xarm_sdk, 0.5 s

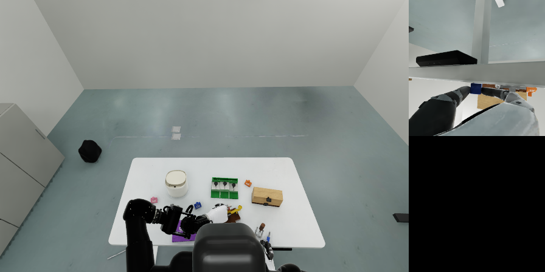R 215 -284 -29, 70 -52 -50, 56 83 -7, 13, tips -25 138 199, -32 170 213, -39 127 163, -60 130 156, -81 134 150. L 328 -23 71, 31 9 -95, 13 -99 -6, 32, tips 28 113 189, 30 180 200, 37 127 148, 58 132 141, 79 136 135. Camera -72 22 1126, 69 1 -73, -2 -100 -3
right.set_servo_cartesian([215.3, -283.6, -28.7, -171.8, 59.9, 153.1])
right.set_gripper_position(119)
right.move_thumb(-24.7, 137.5, 199.3)
right.move_index(-32.4, 170.0, 213.5)
right.move_middle(-38.9, 127.5, 163.0)
right.move_ring(-60.2, 130.2, 156.0)
right.move_little(-81.5, 133.7, 150.0)
left.set_servo_cartesian([327.9, -23.5, 70.9, -176.7, -18.7, 6.4])
left.set_gripper_position(296)
left.move_thumb(28.3, 112.6, 189.3)
left.move_index(30.0, 180.4, 199.8)
left.move_middle(36.9, 126.9, 148.1)
left.move_ring(58.4, 131.9, 141.4)
left.move_little(79.5, 135.9, 134.8)

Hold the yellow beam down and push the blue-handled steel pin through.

right.set_servo_cartesian([214.6, -284.0, 1.8, -171.6, 59.9, 153.3])
right.set_gripper_position(0)
right.move_index(-32.4, 169.9, 213.5)
left.set_servo_cartesian([327.6, -23.6, 70.9, -176.6, -18.7, 6.4])
left.set_gripper_position(342)
left.move_thumb(28.4, 113.2, 189.2)
